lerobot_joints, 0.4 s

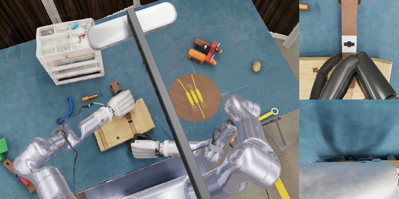R joints 45 -109 -11 -80 -91 59 -92, 276 0 22, 59 3 -81, -5 100 0, 34, tips -14 95 116, -32 120 142, -31 74 86, -43 74 67, -58 71 57. L joints -68 -100 3 -58 99 45 31, 428 9 46, 17 -1 -98, 7 -100 2, 23, tips 19 96 115, 44 113 140, 34 77 77, 47 83 63, 62 81 51. Camera -24 59 1262, 33 -12 -94, -35 -94 0
{"right_j1.pos": 45.0, "right_j2.pos": -109.3, "right_j3.pos": -10.6, "right_j4.pos": -79.8, "right_j5.pos": -91.5, "right_j6.pos": 59.5, "right_j7.pos": -91.8, "right_grip.pos": 36, "right_thumb_x.pos": -14.4, "right_thumb_y.pos": 95.5, "right_thumb_z.pos": 116.1, "right_index_x.pos": -31.8, "right_index_y.pos": 119.8, "right_index_z.pos": 142.3, "right_middle_x.pos": -31.2, "right_middle_y.pos": 74.1, "right_middle_z.pos": 86.2, "right_ring_x.pos": -42.6, "right_ring_y.pos": 74.2, "right_ring_z.pos": 67.1, "right_little_x.pos": -58.4, "right_little_y.pos": 71.2, "right_little_z.pos": 57.1, "left_j1.pos": -68.5, "left_j2.pos": -100.0, "left_j3.pos": 3.3, "left_j4.pos": -58.4, "left_j5.pos": 98.8, "left_j6.pos": 44.6, "left_j7.pos": 31.5, "left_grip.pos": 25, "left_thumb_x.pos": 19.4, "left_thumb_y.pos": 96.4, "left_thumb_z.pos": 115.4, "left_index_x.pos": 43.9, "left_index_y.pos": 112.6, "left_index_z.pos": 140.3, "left_middle_x.pos": 33.7, "left_middle_y.pos": 76.9, "left_middle_z.pos": 77.0, "left_ring_x.pos": 46.7, "left_ring_y.pos": 83.5, "left_ring_z.pos": 62.6, "left_little_x.pos": 61.6, "left_little_y.pos": 80.7, "left_little_z.pos": 51.3}

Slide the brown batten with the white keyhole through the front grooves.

{"right_j1.pos": 45.0, "right_j2.pos": -109.3, "right_j3.pos": -10.6, "right_j4.pos": -79.8, "right_j5.pos": -91.5, "right_j6.pos": 59.4, "right_j7.pos": -91.8, "right_grip.pos": 33, "right_thumb_x.pos": -14.4, "right_thumb_y.pos": 95.5, "right_thumb_z.pos": 116.2, "right_index_x.pos": -31.8, "right_index_y.pos": 120.1, "right_index_z.pos": 142.4, "right_middle_x.pos": -31.2, "right_middle_y.pos": 74.1, "right_middle_z.pos": 86.0, "right_ring_x.pos": -42.6, "right_ring_y.pos": 74.2, "right_ring_z.pos": 67.1, "right_little_x.pos": -58.4, "right_little_y.pos": 71.2, "right_little_z.pos": 57.1, "left_j1.pos": -67.3, "left_j2.pos": -99.2, "left_j3.pos": 2.5, "left_j4.pos": -61.8, "left_j5.pos": 97.5, "left_j6.pos": 44.1, "left_j7.pos": 35.2, "left_grip.pos": 0, "left_thumb_x.pos": 19.4, "left_thumb_y.pos": 96.4, "left_thumb_z.pos": 115.4, "left_index_x.pos": 43.9, "left_index_y.pos": 113.2, "left_index_z.pos": 140.6, "left_middle_x.pos": 33.7, "left_middle_y.pos": 76.9, "left_middle_z.pos": 77.0, "left_ring_x.pos": 46.7, "left_ring_y.pos": 83.5, "left_ring_z.pos": 62.6, "left_little_x.pos": 61.6, "left_little_y.pos": 80.7, "left_little_z.pos": 51.3}
